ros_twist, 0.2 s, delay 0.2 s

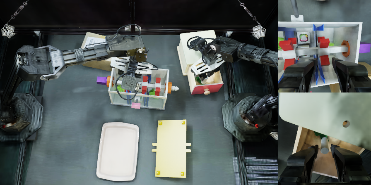R 163 -303 72, -7 -3 -100, 48 -88 0, 27. L 138 16 125, -7 21 -98, 13 97 20, 31. Camera -308 -24 1066, 37 0 -93, 0 -100 0

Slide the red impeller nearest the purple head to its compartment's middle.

right_twist: {linear: {x: 0.000, y: 0.003, z: 0.002}, angular: {x: -0.02, y: 0.01, z: -0.02}}
right_gripper: {position: 0.008}
left_twist: {linear: {x: 0.004, y: 0.054, z: -0.004}, angular: {x: 0.00, y: 0.00, z: 0.00}}
left_gripper: {position: 0.031}
